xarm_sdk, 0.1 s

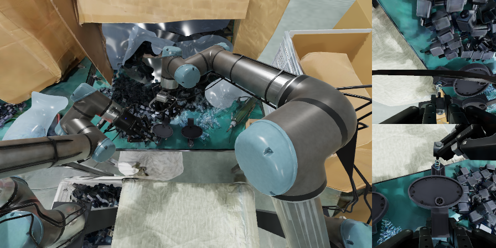R 453 98 38, -47 17 -87, 31 95 2, 30. L 341 148 81, -27 -65 -71, 93 -38 0, 16. Camera 102 -32 742, 42 5 -91, 2 -100 -4
right.set_servo_cartesian([453.2, 98.3, 38.2, 179.0, -30.1, 162.3])
right.set_gripper_position(286)
left.set_servo_cartesian([340.6, 148.2, 81.5, 179.9, 45.0, 67.7])
left.set_gripper_position(152)

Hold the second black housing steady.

right.set_servo_cartesian([453.1, 98.3, 38.3, 179.1, -30.1, 162.2])
right.set_gripper_position(0)
left.set_servo_cartesian([340.4, 148.1, 76.4, 179.8, 44.8, 67.5])
left.set_gripper_position(0)
